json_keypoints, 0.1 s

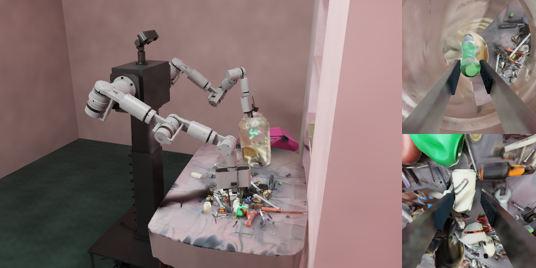R 595 -232 28, 10 3 -99, -94 -33 -11, 45. L 542 326 242, 24 -7 -97, -2 -100 7, 31. Camera 950 -1676 919, -32 88 -34, 94 34 0
{"right": {"points": [582.8, -236.2, 147.3, 625.9, -221.7, 31.5, 564.7, -243.0, 24.4]}, "left": {"points": [512.8, 335.4, 358.1, 540.9, 301.1, 243.7, 542.2, 351.7, 240.1]}}

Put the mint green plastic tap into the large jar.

{"right": {"points": [585.4, -236.2, 146.7, 623.1, -222.9, 30.0, 569.1, -241.6, 24.5]}, "left": {"points": [512.8, 335.3, 357.6, 540.7, 293.7, 243.7, 542.2, 359.3, 239.1]}}
